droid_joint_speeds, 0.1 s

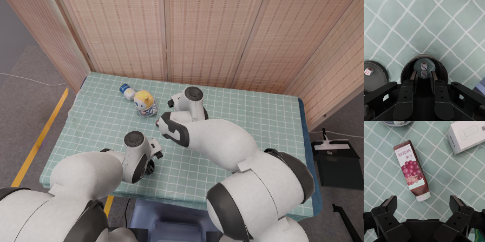R joints 43 16 -18 -125 19 149 -63, 541 15 138, 13 16 -98, 49 -87 -8, 85. L joints -2 -4 -12 -165 -3 161 0, 344 167 65, 0 0 -100, -83 -55 0, 23. Camera 63 7 1041, 48 -1 -88, 3 -100 2

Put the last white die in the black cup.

[0.00, 0.00, 0.00, 0.00, 0.00, 0.00, 0.00, 0.00, -0.05, -0.37, 0.01, 0.00, -0.16, -0.37, 0.10, 0.73]
